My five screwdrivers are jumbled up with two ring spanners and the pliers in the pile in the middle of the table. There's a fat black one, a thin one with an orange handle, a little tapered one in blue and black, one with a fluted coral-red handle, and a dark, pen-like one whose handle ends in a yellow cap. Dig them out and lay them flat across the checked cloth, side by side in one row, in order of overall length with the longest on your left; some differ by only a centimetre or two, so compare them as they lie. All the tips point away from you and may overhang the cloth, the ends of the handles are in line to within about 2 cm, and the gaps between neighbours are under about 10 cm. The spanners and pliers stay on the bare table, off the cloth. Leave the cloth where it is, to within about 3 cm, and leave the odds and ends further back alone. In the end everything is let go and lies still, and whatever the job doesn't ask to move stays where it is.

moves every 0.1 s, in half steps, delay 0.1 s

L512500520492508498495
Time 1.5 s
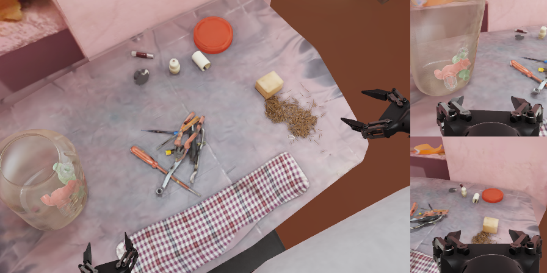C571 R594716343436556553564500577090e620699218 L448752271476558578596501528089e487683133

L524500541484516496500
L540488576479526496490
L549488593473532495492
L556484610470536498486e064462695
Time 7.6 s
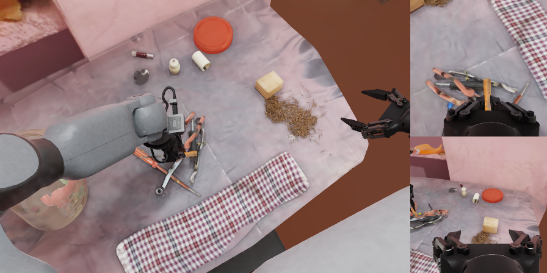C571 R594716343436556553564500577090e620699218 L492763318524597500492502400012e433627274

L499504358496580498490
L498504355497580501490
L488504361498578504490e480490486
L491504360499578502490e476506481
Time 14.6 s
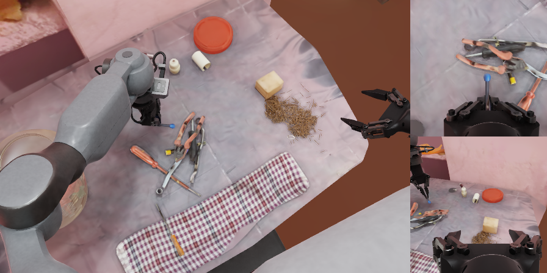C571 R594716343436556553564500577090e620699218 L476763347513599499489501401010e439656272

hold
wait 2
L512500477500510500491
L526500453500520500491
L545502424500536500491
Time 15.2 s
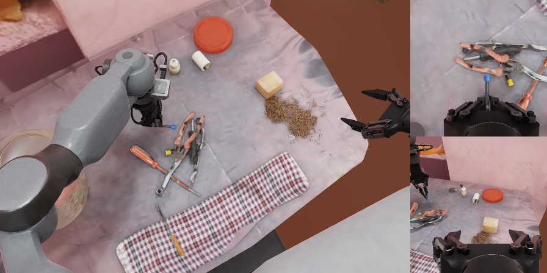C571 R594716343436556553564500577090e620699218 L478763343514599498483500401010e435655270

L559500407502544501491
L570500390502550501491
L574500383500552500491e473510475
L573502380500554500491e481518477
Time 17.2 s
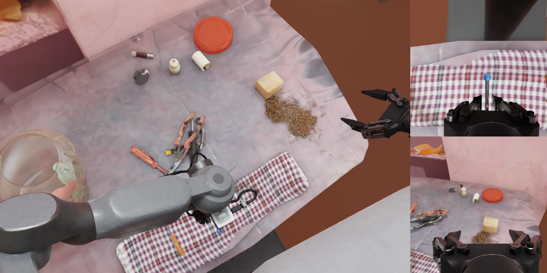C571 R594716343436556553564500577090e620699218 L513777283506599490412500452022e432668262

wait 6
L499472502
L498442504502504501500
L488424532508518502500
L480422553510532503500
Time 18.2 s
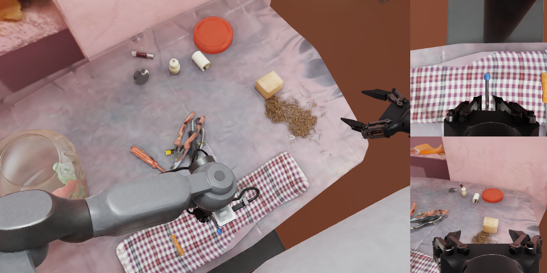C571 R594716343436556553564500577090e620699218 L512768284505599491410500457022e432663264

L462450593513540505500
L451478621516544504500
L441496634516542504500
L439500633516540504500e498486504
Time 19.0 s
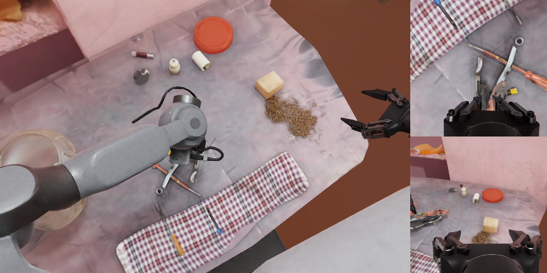C571 R594716343436556553564500577090e620699218 L494761332503600509402501520022e431650270

L463498573507522499500e514458521
L469498552506514501500e516454522
L480500526504506502500
L487500507
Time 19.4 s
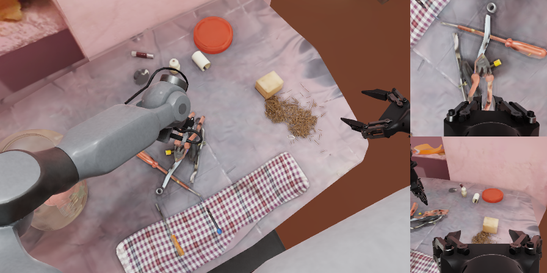C571 R594716343436556553564500577090e620699218 L489761343505599513405501532022e433645272

hold
hold
hold
L500524504
L500548509
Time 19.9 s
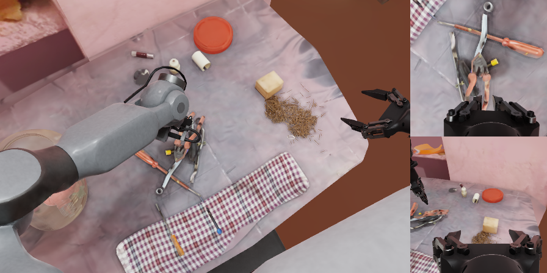C571 R594716343436556553564500577090e620699218 L488762344505599514405500531022e435645273

L502564505
L500564504e535518516
L500548504e530506515
L494532504
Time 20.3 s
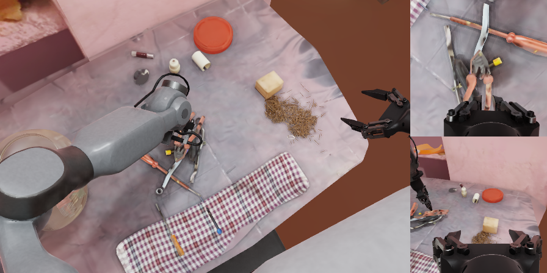C571 R594716343436556553564500577090e620699218 L490774345505599513405501532022e440649275

L495524504
L500526500
L501516498500500500477
L498506499500500500477
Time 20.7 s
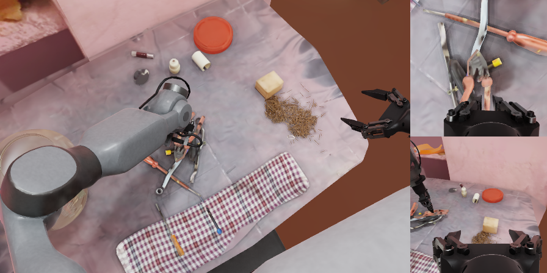C571 R594716343436556553564500577090e620699218 L489778346505599513405501531013e442651276

L500502500500500500487
L500502500500500500487
L500502500500500500487
L501484498
L501464498
L501444503
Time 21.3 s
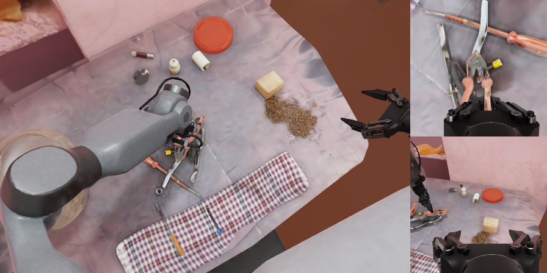C571 R594716343436556553564500577090e620699218 L489775345505599513405500531013e442649276

L499432506e484444505
L502440505e490444506
L498452504
L497474501
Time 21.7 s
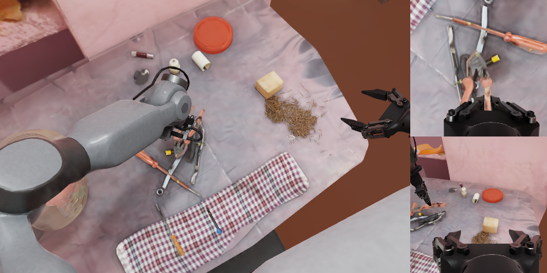C571 R594716343436556553564500577090e620699218 L489764346505599513405501531013e439641276

L497490501
L499496502
L501496503
L501496503
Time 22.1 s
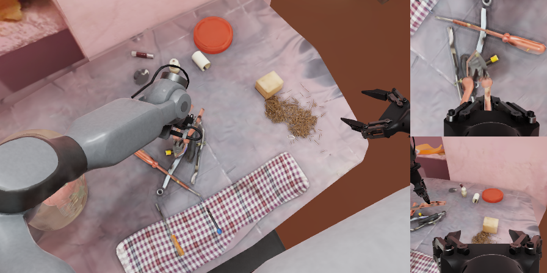C571 R594716343436556553564500577090e620699218 L489763345505599513405500531013e439640276

L499496502
L499496502
hold
hold
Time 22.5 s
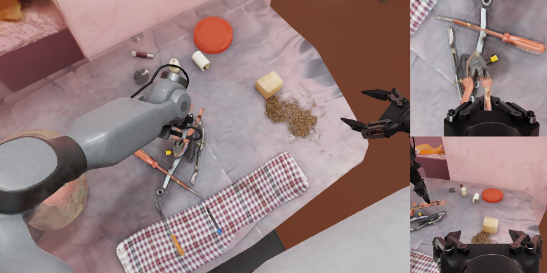C571 R594716343436556553564500577090e620699218 L489763346505599513405500531013e438640276

hold
hold
hold
hold
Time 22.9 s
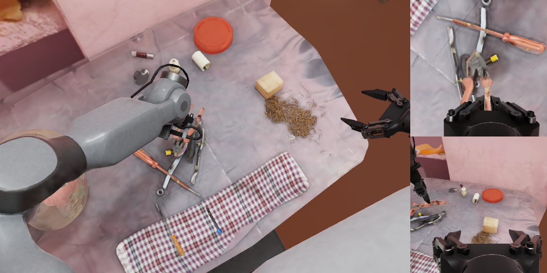C571 R594716343436556553564500577090e620699218 L489763346505599513405500531013e439640276

L483504520504500505490
L465506543511498510490
L446512567518496514490
L433518578519496516490
L432524575516494517490
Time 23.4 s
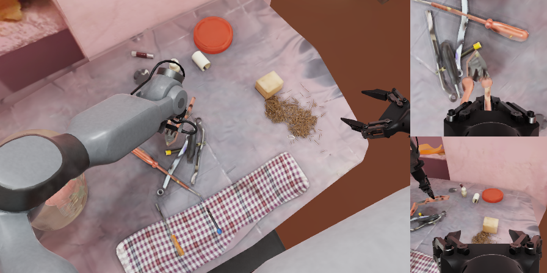C571 R594716343436556553564500577090e620699218 L479764358496597524405489529013e441642277

L439526572517494515490
L462546543510498507490
L477562518
L494556504
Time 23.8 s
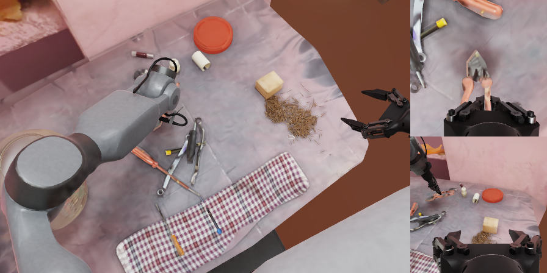C571 R594716343436556553564500577090e620699218 L470772368489594531406480527013e445649278

L503538499
L504526500
L504526500
L505518498498500499514
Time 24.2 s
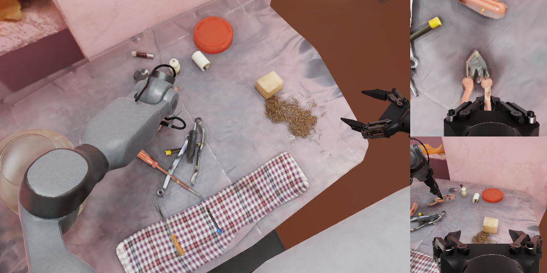C571 R594716343436556553564500577090e620699218 L469777369489594531406480526013e447658275

L506510496498498499514
L504502500500500500511
L505506496
L505506496
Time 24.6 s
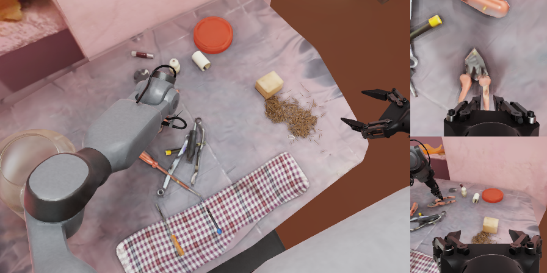C571 R594716343436556553564500577090e620699218 L470778369489594531405480526025e447661275

L505506496
L503506495
L502504496
hold
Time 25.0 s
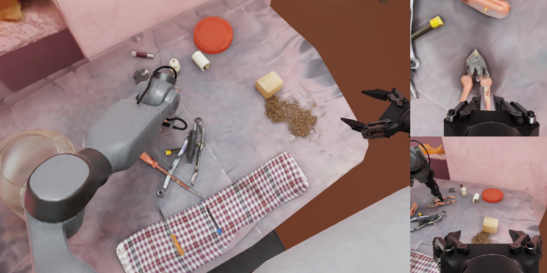C571 R594716343436556553564500577090e620699218 L470778369489594531405480526025e447661275

hold
hold
hold
hold
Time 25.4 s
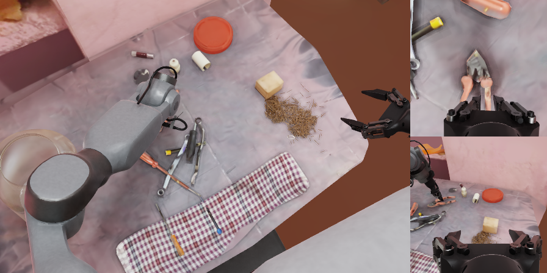C571 R594716343436556553564500577090e620699218 L470779368489594531405480526025e447661274

hold
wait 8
L503474495
L505450487
L512420486496498495500
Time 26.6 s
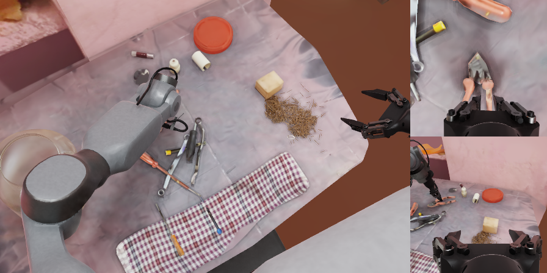C571 R594716343436556553564500577090e620699218 L470775366488595530406480526025e445658274

L518406482489496495500
L542428454488494494500e480426512
L555460423485496494500
L569490396481498493500
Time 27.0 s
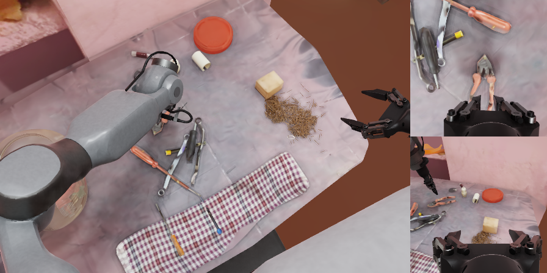C571 R594716343436556553564500577090e620699218 L478762356492598520403487523025e439648275

L571492397484496492500
L575492401484494492500e493480501
L574494399484494492500e500480504
L560492414488496494500
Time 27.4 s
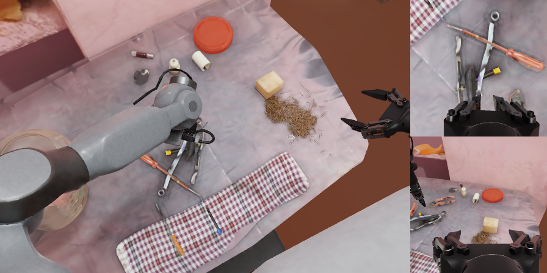C571 R594716343436556553564500577090e620699218 L492762334497600507402496519025e436647274

L554494420488496494500
L535496444491496495500
L528496463495498497500
L513498484
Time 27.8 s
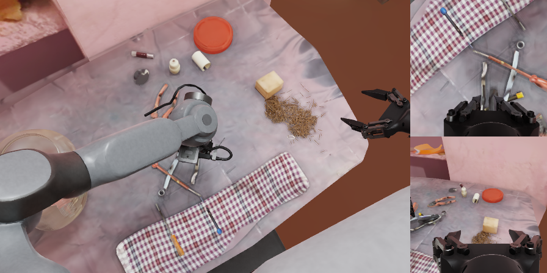C571 R594716343436556553564500577090e620699218 L500761322500600501401500516025e436646274

L505498496
hold
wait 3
L501520498515500497500
L501544494530498493500
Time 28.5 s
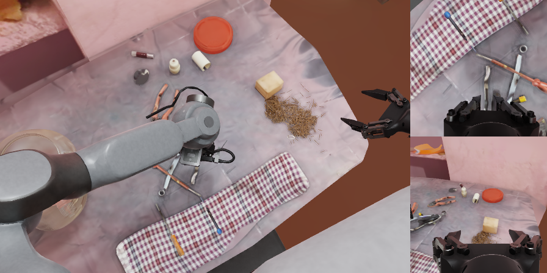C571 R594716343436556553564500577090e620699218 L501762323501600507401500516025e435648272

L502568479525500495500
L506576480518502496500
L505562496508500497500e501560476
L496548498e506554480
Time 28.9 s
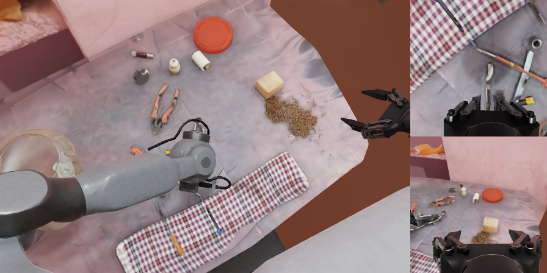C571 R594716343436556553564500577090e620699218 L502775321504598521401501516025e432656268

L498534508
L498528508
L500516504500500500474
L500506500500500500474
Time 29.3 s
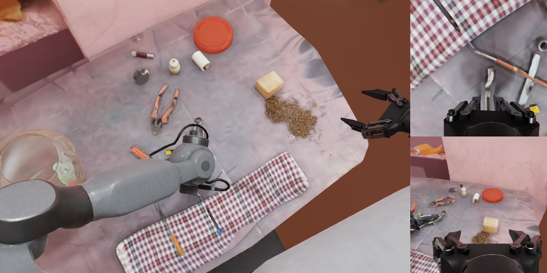C571 R594716343436556553564500577090e620699218 L501780322504598521401501515015e433662266

L498502499500502500485
L498502499500502500487
L498502499500500500487e500508496
L498502499499500502487e500508496
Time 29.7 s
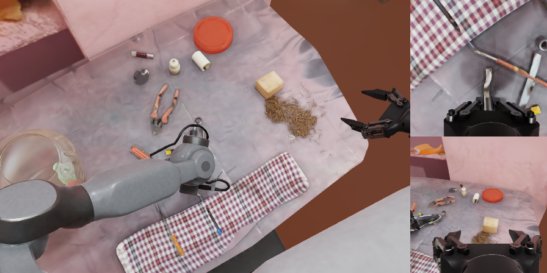C571 R594716343436556553564500577090e620699218 L502780322504598521401501516014e433662266

L498482499
L498462499
L502434505
L503420508
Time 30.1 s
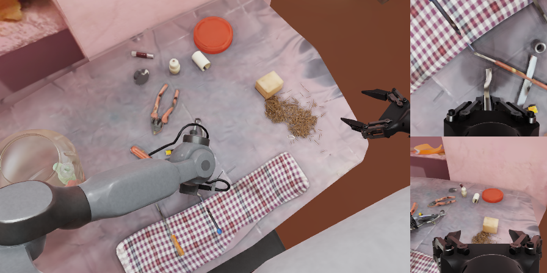C571 R594716343436556553564500577090e620699218 L501774321503598520401500515014e431661265

L504428509e477478493
L504440506e481484493
L503466504
L502484505
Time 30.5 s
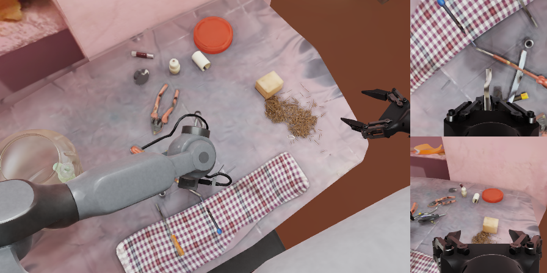C571 R594716343436556553564500577090e620699218 L501764322504598520401500515014e428657265

L500496504
L500496504
L500496504
L500496504
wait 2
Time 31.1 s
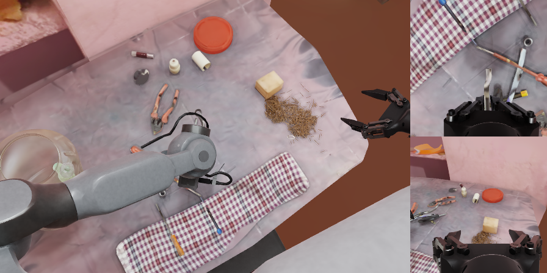C571 R594716343436556553564500577090e620699218 L501763322504598521401500515014e430657266

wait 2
L529506513500500496490
L561510526499502493490
L593518538497502487490
L605524545498502486490
L575546534497500492490
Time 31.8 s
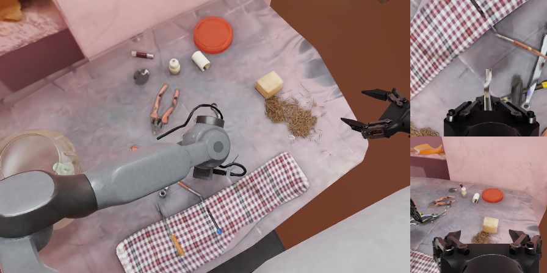C571 R594716343436556553564500577090e620699218 L518766329511597520402508517014e438661269

L543564522
L512562508e530544493
L501548498e515538488
L502536496
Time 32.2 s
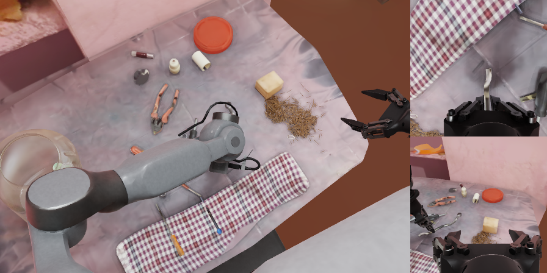C571 R594716343436556553564500577090e620699218 L523776332512597519402508517014e447668271

L503528499
L504516497501500498514
L505508496501500498514
L503504495498500499511
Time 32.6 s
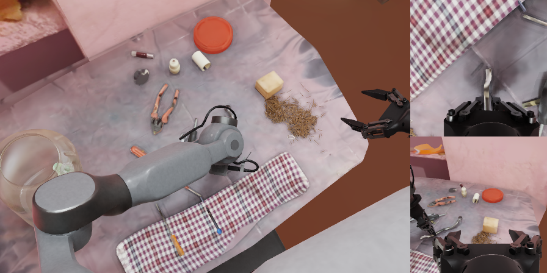C571 R594716343436556553564500577090e620699218 L523779333512597520402509517023e448670270

L503504495
L502504496
L505502496
L505502496
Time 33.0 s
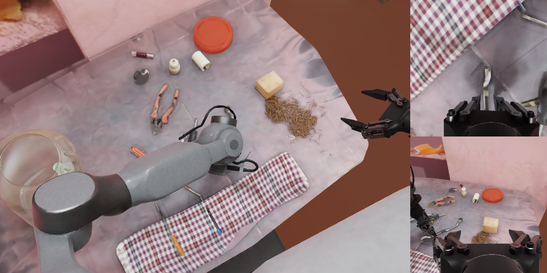C571 R594716343436556553564500577090e620699218 L523780333512597519402509517026e448670270

L502502496
hold
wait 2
L498476495
L496450491
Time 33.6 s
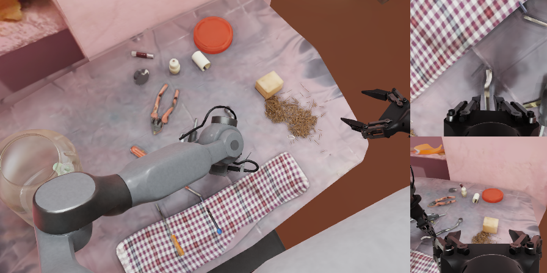C571 R594716343436556553564500577090e620699218 L523779331512598518402509517026e447669271

L488422501495502504500
L486408506490502506500
L446424522488502510508
L408450530487502512508
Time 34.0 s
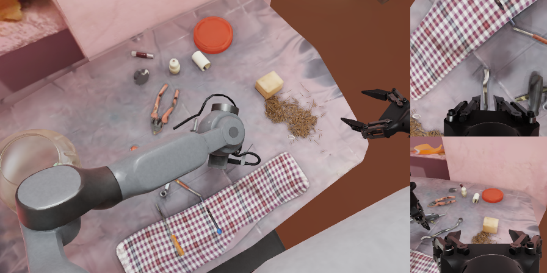C571 R594716343436556553564500577090e620699218 L519764330509599510402507518028e443662272

L389476533487500512508
L398488533488498510500
L427494523492498507500e502422526
L440494521495500509500
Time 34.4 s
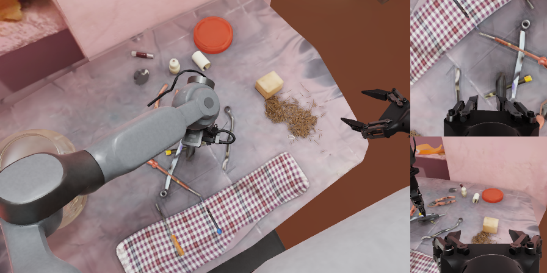C571 R594716343436556553564500577090e620699218 L501761334503600501402503518036e441652275

L467496512499502506500
L484496510
L496498503
L498498504
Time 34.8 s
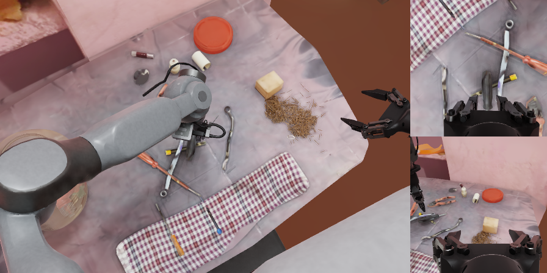C571 R594716343436556553564500577090e620699218 L497761335501600500402501518036e441645277

L498498504
L498498504
L498498504
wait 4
L501518512513494497500
L502538523522488496500
L504562509515490497500
L506572505508494497500
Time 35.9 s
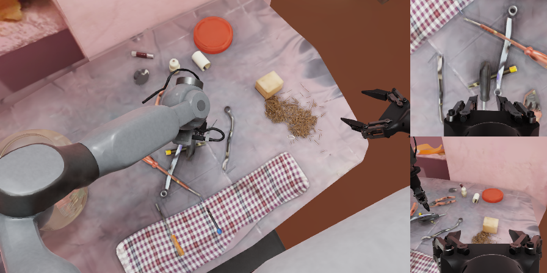C571 R594716343436556553564500577090e620699218 L497767340502599512401500513036e441649276

L503558504
L497542501
L499532502
L500530500
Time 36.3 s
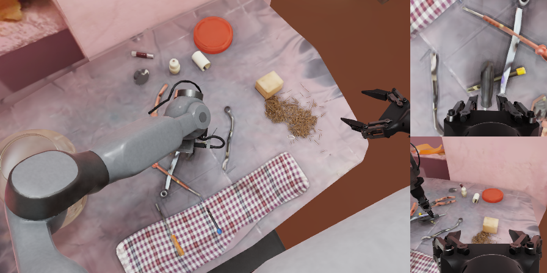C571 R594716343436556553564500577090e620699218 L497776341502599514401501512036e443655275

L501518498500500500464
L499508497500500500464
L500504496500500500476
L500504496500500500477
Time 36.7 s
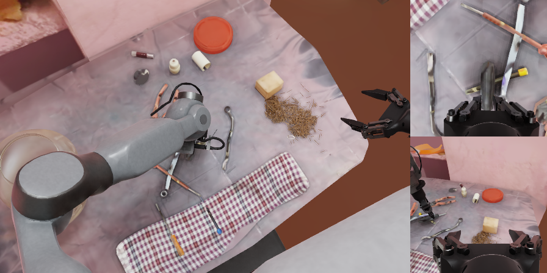C571 R594716343436556553564500577090e620699218 L497778342502599515401500512023e444656275

L500504496498500499477
L500504496498500499477
L500484496
L500464496
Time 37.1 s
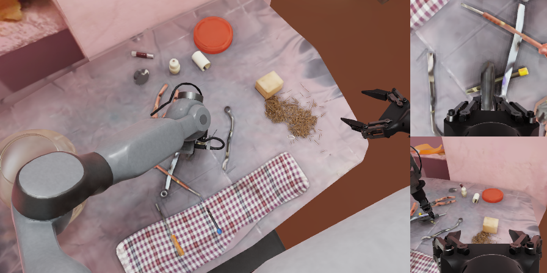C571 R594716343436556553564500577090e620699218 L497778341502599514401501512023e443655275

L501442503
L503428508e475472496
L502438505e479476496
L504448505
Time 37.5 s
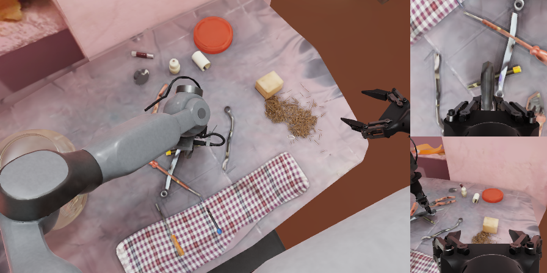C571 R594716343436556553564500577090e620699218 L497767341502599514401501511023e440651275

L503470504
L502486505
L499496502
L499496502
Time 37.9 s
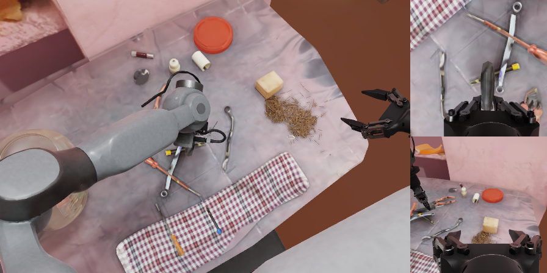C571 R594716343436556553564500577090e620699218 L497763341503599514401501512023e437649273

L498496504
L501498503
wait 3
L498500474502490501490
L494500445504482500490
L498502402507476499490
L503504376508470497490
L508506356508468497490e444556433
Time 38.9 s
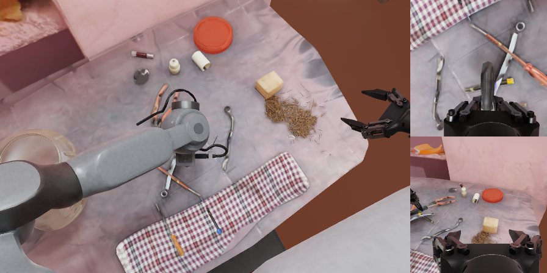C571 R594716343436556553564500577090e620699218 L494762327498598521400500491023e430652267

L506504352507466499490e455564434
L511504351507464499490
L510500357509466500490
L506508361506470501490
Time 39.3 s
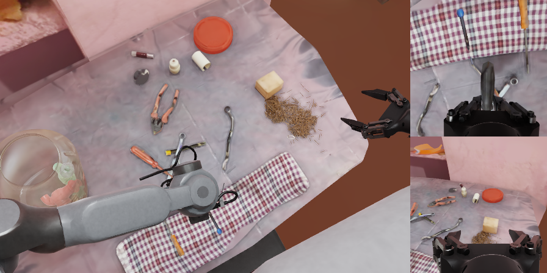C571 R594716343436556553564500577090e620699218 L493762300489595528407500463023e422662257

L502510373504472500490
L504532410502484501490e506528488
L505554437e510528489
L503552472
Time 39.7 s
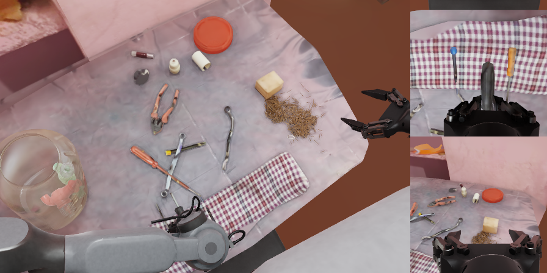C571 R594716343436556553564500577090e620699218 L493768281485595529413501451023e422668252

L500542487
L501532498
L502528496
L503518495498502499514
